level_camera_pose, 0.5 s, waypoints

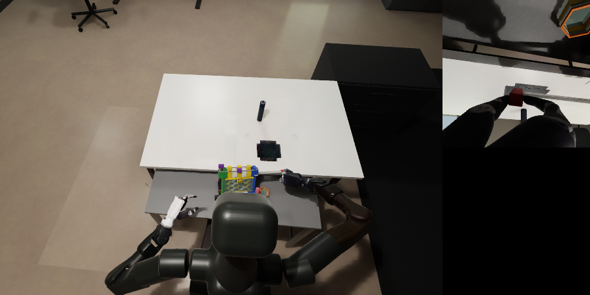R 357 1188 557, -4 76 65, -99 4 -12, 17, tips -10 89 172, -11 128 185, -17 88 124, -37 96 123, -56 103 119. L -113 1102 379, 93 21 31, -12 -62 77, 46, tips -11 88 166, -12 156 169, 6 108 114, 22 106 114, 43 109 112. Camera 1281, 1 85 53, 100 -1 0
R589797389496576565401504488017t500500500i500500500m500500500r500500500l500500500 L472776345593521531488438577046t500500500i500500500m500500500r500500500l500500500

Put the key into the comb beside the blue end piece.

R585797388495576565401504487000 L472776345593521531488438577050i500499500
